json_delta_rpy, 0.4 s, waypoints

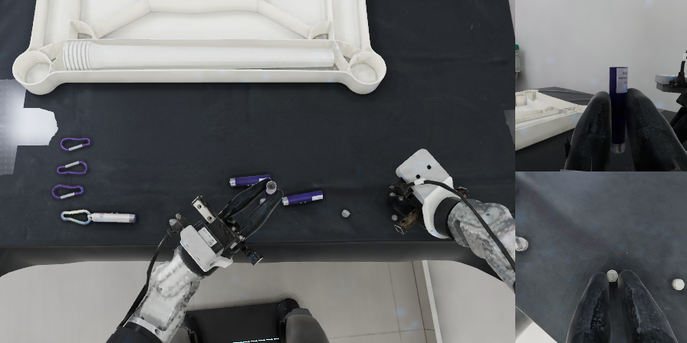R 275 -255 19, 45 30 -84, 57 -82 0, 7. L 276 -49 133, 54 -76 36, -82 -58 1, 11. Camera 149 -8 719, 26 -5 -96, -11 -99 3

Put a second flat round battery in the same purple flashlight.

{"right": {"position": {"x": 6.8, "y": 2.7, "z": 13.4}, "rotation": {"roll": 0.9, "pitch": -1.4, "yaw": 0.0}, "grip": 0.04}, "left": {"position": {"x": 0.2, "y": 0.2, "z": 0.3}, "rotation": {"roll": 0.0, "pitch": 0.1, "yaw": 0.0}, "grip": 0.00}}
